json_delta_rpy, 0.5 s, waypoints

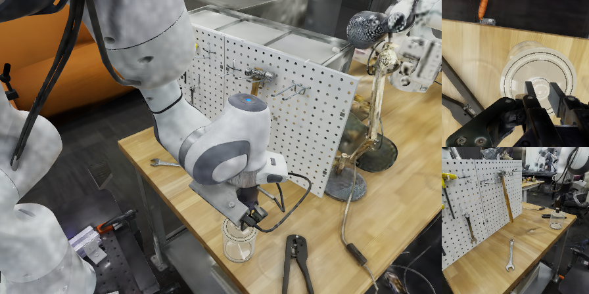R 407 -76 122, 0 0 -100, -19 98 1, 22. Camera 114 -449 756, 41 65 -64, 84 -54 0

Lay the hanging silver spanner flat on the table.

{"arm": {"position": {"x": 0.3, "y": 15.0, "z": 24.3}, "rotation": {"roll": 0.0, "pitch": -0.7, "yaw": -2.6}, "grip": 0.39}}
